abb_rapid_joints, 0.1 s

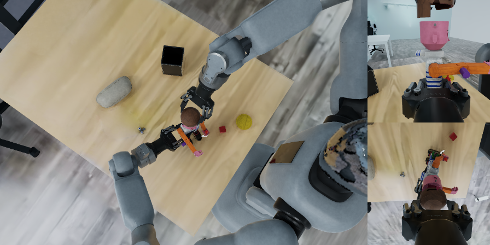R joints -111 -61 82 112 -82 33 27, 389 37 326, 4 49 -87, -100 9 0, 67. L joints 5 -42 62 -74 -60 -21 73, 391 35 155, -34 -90 -27, -93 36 1, 38. Camera 251 250 1356, 14 -18 -97, -82 -57 -1
T_ROB_R: MoveAbsJ [-111.3,-61.1,82.2,111.8,-81.7,33.2,26.8], vmax, fine, tool0;
T_ROB_R: g_MoveTo 67.4;
T_ROB_L: MoveAbsJ [5.0,-41.5,61.6,-74.2,-60.2,-20.8,73.1], vmax, fine, tool0;
T_ROB_L: g_MoveTo 37.6;

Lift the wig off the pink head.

T_ROB_R: MoveAbsJ [-110.4,-61.6,81.3,111.7,-81.3,32.6,26.9], vmax, fine, tool0;
T_ROB_R: g_MoveTo 61.2;
T_ROB_L: g_MoveTo 0.0;
